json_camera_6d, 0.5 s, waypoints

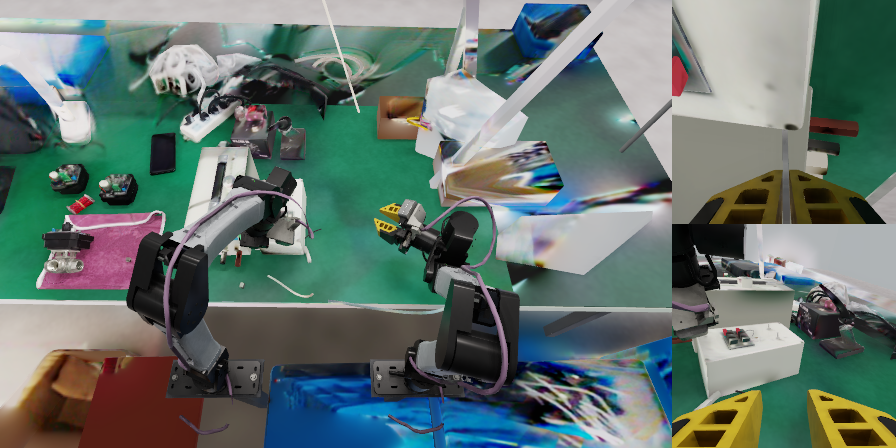R 105 -16 827, -85 -44 29, 51 -82 26, 24. L -216 28 892, -40 29 87, -1 95 -32, 3. Camera 895, 2 -51 -86
{"right": {"position": [0.105, -0.016, 0.827], "rotation": [-0.122, -0.372, -0.920, 0.513, -0.818, 0.262], "gripper": 0.024}, "left": {"position": [-0.216, 0.028, 0.892], "rotation": [0.917, 0.134, 0.377, -0.007, 0.948, -0.319], "gripper": 0.003}}

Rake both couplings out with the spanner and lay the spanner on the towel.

{"right": {"position": [0.105, -0.016, 0.827], "rotation": [-0.122, -0.373, -0.920, 0.513, -0.817, 0.263], "gripper": 0.024}, "left": {"position": [-0.210, 0.083, 0.860], "rotation": [0.906, 0.063, 0.418, 0.075, 0.950, -0.305], "gripper": 0.000}}
